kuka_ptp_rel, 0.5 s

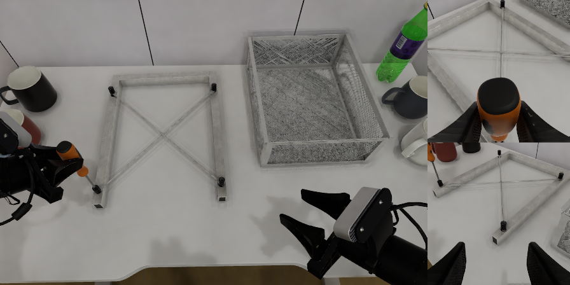R joints 43 36 -21 4 12 -4, 180 -133 196, 64 65 -40, 70 -71 -4, 48. L joints 20 65 -40 -61 56 94, 289 252 178, 61 -52 -60, -65 -76 1, 28. Camera 20 4 643, 54 -1 -84, -3 -100 0

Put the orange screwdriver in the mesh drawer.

R: PTP_REL {A1 -2.77, A2 14.00, A3 -6.28, A4 -5.23, A5 -16.03, A6 -0.37}
R: GRIP(48.8)
L: PTP_REL {A1 -12.69, A2 1.54, A3 -4.03, A4 -4.26, A5 -5.00, A6 -9.88}
L: GRIP(0.0)
